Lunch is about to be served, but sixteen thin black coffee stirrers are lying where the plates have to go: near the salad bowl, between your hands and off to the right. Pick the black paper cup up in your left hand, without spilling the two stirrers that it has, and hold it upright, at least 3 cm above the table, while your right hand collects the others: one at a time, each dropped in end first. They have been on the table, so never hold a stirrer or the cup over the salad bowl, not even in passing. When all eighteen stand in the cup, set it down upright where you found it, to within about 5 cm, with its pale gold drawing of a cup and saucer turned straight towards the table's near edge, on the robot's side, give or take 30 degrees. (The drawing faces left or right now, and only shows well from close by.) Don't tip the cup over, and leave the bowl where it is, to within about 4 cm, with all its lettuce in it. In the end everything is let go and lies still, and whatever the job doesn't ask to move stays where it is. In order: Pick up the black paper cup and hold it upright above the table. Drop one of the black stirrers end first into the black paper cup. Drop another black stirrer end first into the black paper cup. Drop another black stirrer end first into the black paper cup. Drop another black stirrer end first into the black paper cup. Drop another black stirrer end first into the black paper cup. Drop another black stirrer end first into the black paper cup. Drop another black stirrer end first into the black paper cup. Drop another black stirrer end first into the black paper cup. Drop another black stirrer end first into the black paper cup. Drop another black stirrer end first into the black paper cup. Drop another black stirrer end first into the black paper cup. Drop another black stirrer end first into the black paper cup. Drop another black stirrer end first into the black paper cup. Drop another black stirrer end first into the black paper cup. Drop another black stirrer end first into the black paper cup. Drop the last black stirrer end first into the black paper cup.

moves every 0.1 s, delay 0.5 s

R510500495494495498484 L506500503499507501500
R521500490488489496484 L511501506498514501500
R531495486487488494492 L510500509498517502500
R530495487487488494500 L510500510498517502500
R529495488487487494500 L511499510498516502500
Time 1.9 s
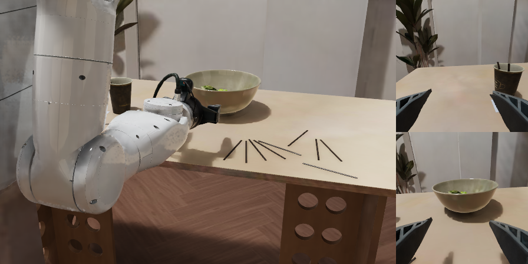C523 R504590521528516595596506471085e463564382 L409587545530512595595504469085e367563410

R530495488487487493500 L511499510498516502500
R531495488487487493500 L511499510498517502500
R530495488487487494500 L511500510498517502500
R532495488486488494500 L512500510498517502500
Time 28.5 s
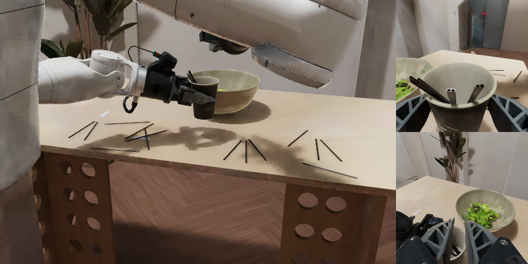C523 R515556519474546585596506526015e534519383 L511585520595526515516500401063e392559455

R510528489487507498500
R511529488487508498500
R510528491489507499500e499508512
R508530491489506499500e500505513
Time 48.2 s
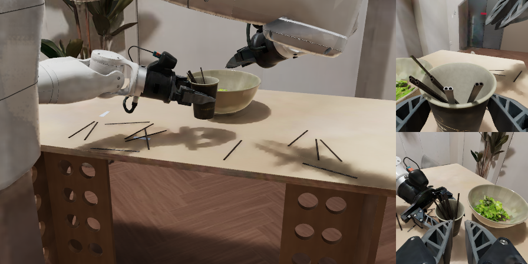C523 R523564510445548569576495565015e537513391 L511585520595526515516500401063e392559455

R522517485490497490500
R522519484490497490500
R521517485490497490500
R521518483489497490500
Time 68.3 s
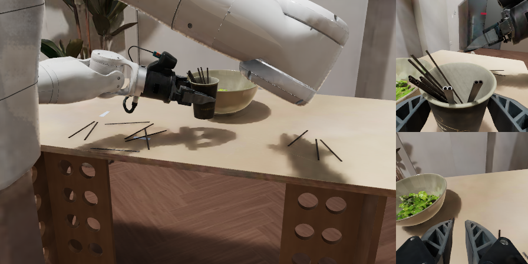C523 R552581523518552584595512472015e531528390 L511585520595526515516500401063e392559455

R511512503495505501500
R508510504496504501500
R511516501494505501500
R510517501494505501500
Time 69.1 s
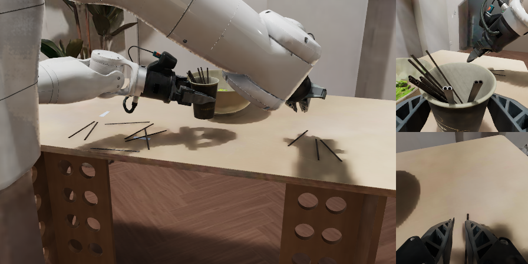C523 R569596521534572560585503447015e527534406 L511585520595526515516500401063e392559455

R500509501498501500500
R500509501
R501508501
R501508501499501500500
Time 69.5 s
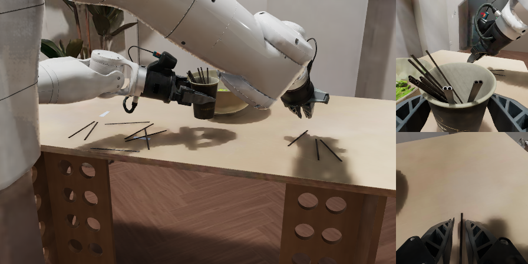C523 R572600522536575555583501444015e526535410 L511585520595526515516500401063e392559455

R500507500
R499504501
R499502500
hold
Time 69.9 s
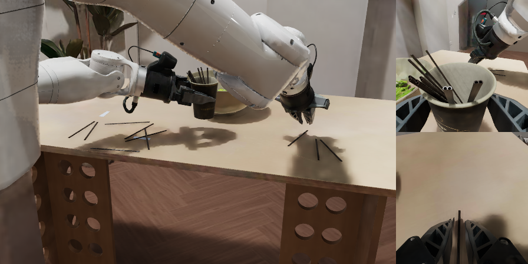C523 R572604522537576553582500443015e525536412 L511585520595526515516500401063e392559455

R499501501
hold
hold
hold
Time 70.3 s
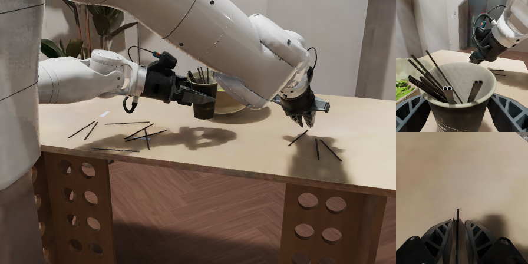C523 R573606521538576552581500442015e524537413 L511585520595526515516500401063e392559455

hold
hold
hold
R498506501
R497512502
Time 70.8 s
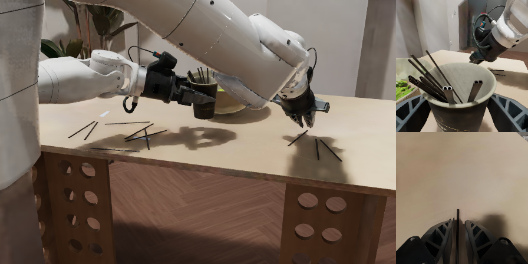C523 R573606522538576552581500442015e524537413 L511585520595526515516500401063e392559455

R497513502
R499510501
R500504500500500501489
R499502499499500501489
R500502498
R500502498
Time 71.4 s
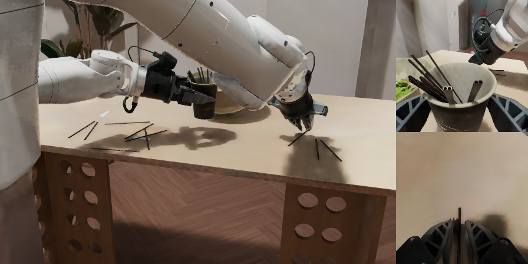C523 R572609522538576553582500442015e523537414 L511585520595526515516500401063e392559455

R500502498
R500502498
R500492498
R500482498
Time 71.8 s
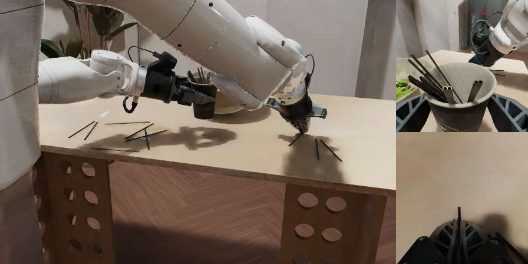C523 R572610523537576553582500442003e523538415 L511585520595526515516500401063e392559455

R492464503508500495500
R483452505515501490500
R483474500509499494500
R493496497
R502500498
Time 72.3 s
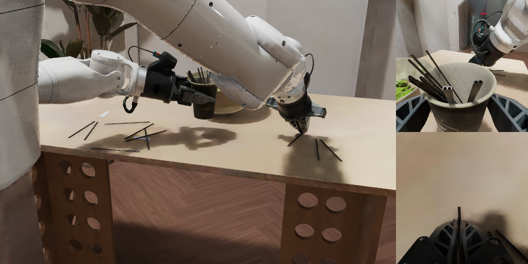C523 R571609522537577552582500442003e523538414 L511585520595526515516500401063e392559455

R502497500
R502497500
R501497501
hold
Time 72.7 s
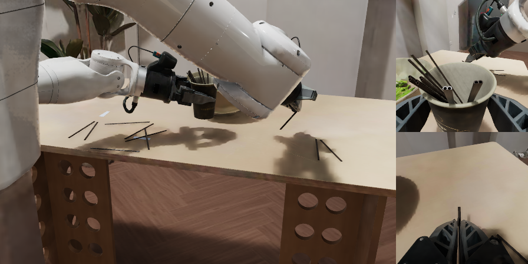C523 R566596524543567561582500442003e525538406 L511585520595526515516500401063e392559455

hold
hold
hold
hold
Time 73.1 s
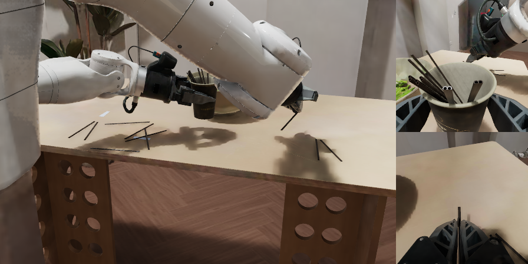C523 R567596523543567560582500442003e525538405 L511585520595526515516500401063e392559455

R489482497506495499500
R477464494512490498500
R473459487514487497500
R472462485513487497500
R472465485512487497500
R471465487513487497500
R470467489513487497500
R468470491512487497500e504479479
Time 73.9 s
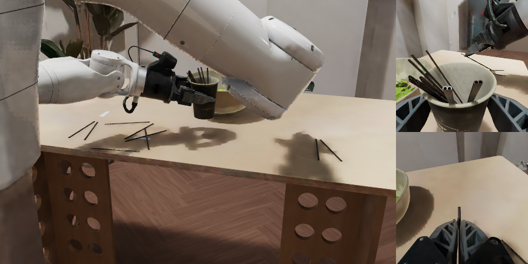C523 R561585524538557573587506450003e528534397 L511585520595526515516500401063e392559455

R466472496512488497500e501488485
R465475499513488498500
R462477504513487498500
R462477508513488497500
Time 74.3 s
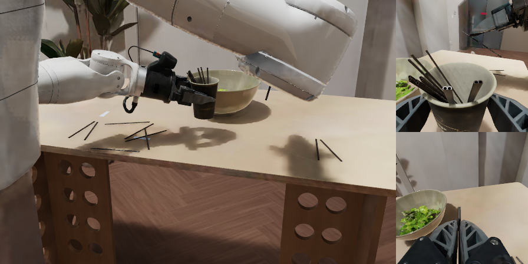C523 R549567520524537590595512470003e532523383 L511585520595526515516500401063e392559455

R464481510512489499500
R468483512511491500500
R472485513510492499500
R471485514511492499500
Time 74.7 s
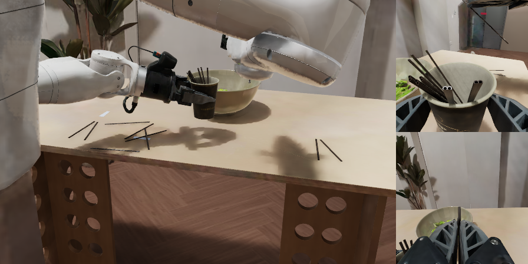C523 R534553520508517598599512490003e533519378 L511585520595526515516500401063e392559455

R471486514511492499500
R470488514511491500500
R478504510509493500500
R486521506506496500500
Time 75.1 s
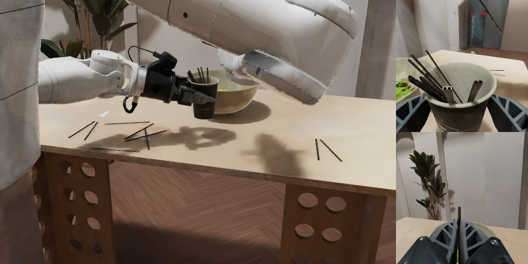C523 R520545524493501600599508507003e530525380 L511585520595526515516500401063e392559455

R494530502
R500527500e488516503
R502523499e490512501
R502515499
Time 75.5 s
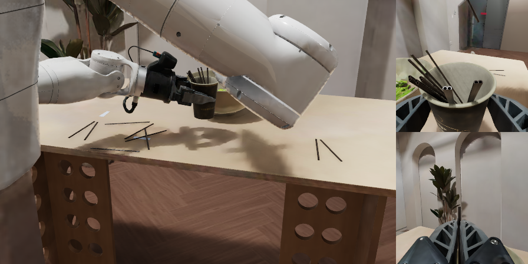C523 R508541529480486597598504521003e527534385 L511585520595526515516500401063e392559455

R501513499
R500512499
R500513499
R500511499
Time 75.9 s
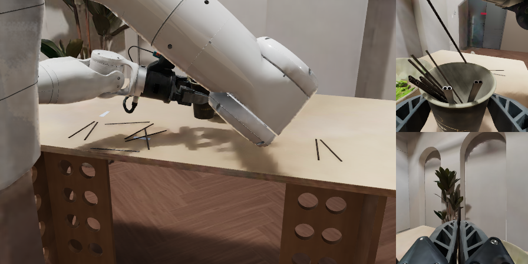C523 R506550530477482596597503524003e522540388 L511585520595526515516500401063e392559455

R500510500
R500508500
R499501500500500500513
R499496500500500500513
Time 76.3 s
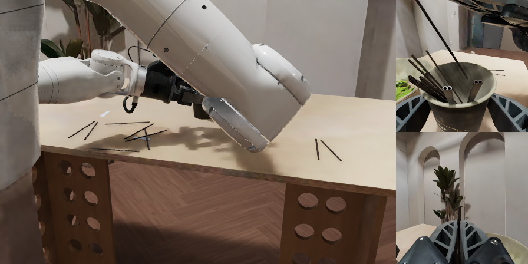C523 R507554529478482596597503523003e521542388 L511585520595526515516500401063e392559455

R500497500500500500508
L500500500500501500504
L500500500500501500490
L500500501500500500493
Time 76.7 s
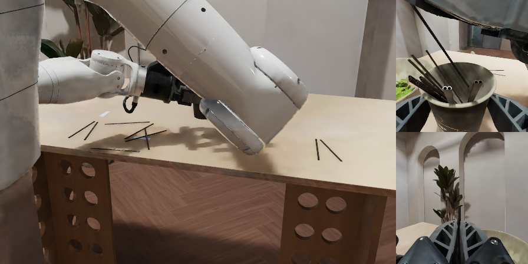C523 R507557529478483596597503523005e520543389 L511585520595526515516500401063e392559455

L500500501500500500493
R514498495494502500500 L500500500500500500493
R527496491488503500500
R533494488486504498500
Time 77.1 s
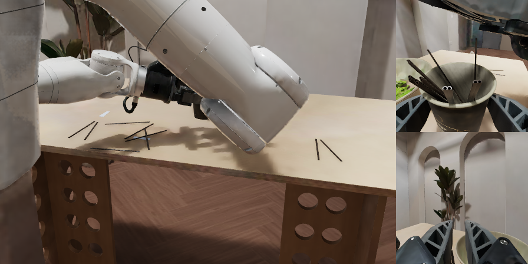C523 R507556529477482596597503524015e520543389 L511585519595526515515500401063e392559455

R532498487485504498500
R530505486485504498500
R530511487485504498500
R529516488485504498500
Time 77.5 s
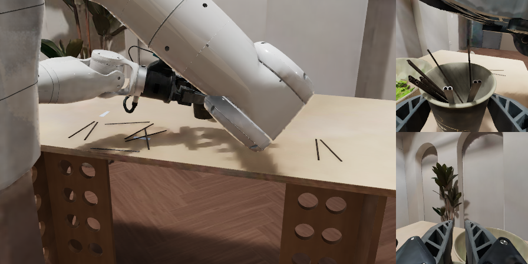C523 R511556528479488597597506522015e522540387 L511585520595526515515500401063e392559455

R530517489485504498500
R529518489485504498500
R529518489486504498500
R528519490486504499500e502494501
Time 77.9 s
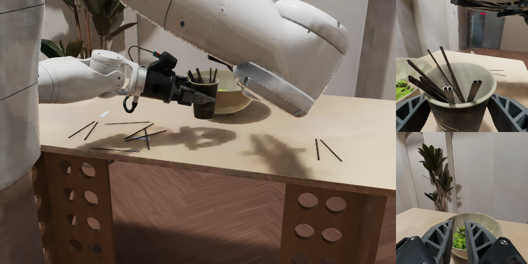C523 R524557523485509598599508514015e530527381 L511585520595526515515500401063e392559455

R528519491486504499500e501499503
R527518492487504499500
R526519492487504499500
R526519492487504499500
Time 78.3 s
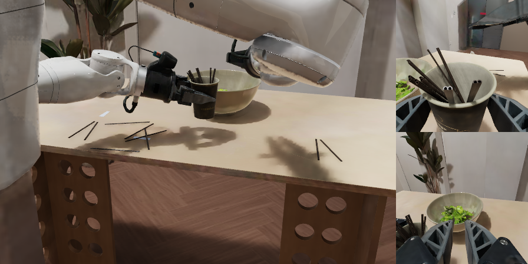C523 R535564518491531595599509507015e533518380 L511585520595526515515500401063e392559455

R525519493488504499500
R525518494488504500500
R525519494487504500500
R525517495488504499500
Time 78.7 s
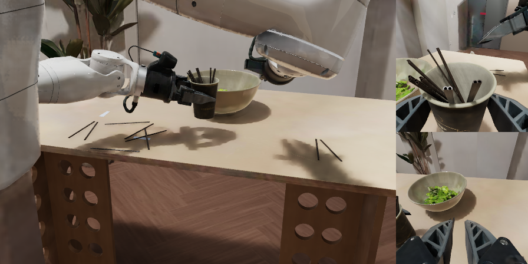C523 R546574514497550586600509499015e534517381 L511585520595526515515500401063e392559455

R524517496488504499500
R523519496488504500500
R523519497489504500500
R513510501494502500500
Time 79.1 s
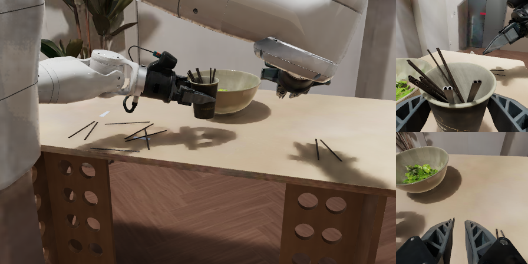C523 R557583509502567574599506491015e534519386 L511585520595526515515500401063e392559455

R509509502495502500500
R510514498494502500500
R510516498494502500500
R506509500497501500500
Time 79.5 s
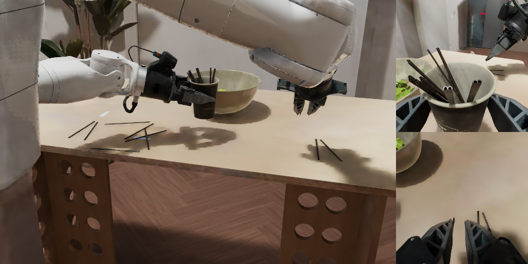C523 R567593505507580559599503485015e534523393 L511585520595526515515500401063e392559455

R502507502498500500500
R502510500e501497508
R501511501498500501500e501497508
R504507499
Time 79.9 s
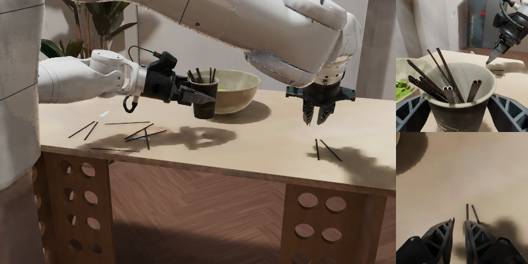C523 R573598503509585551598501481015e533524399 L511585520595526515515500401063e392559455

R502505501499501500500
R500507501
R501508500498500500500
R501507500
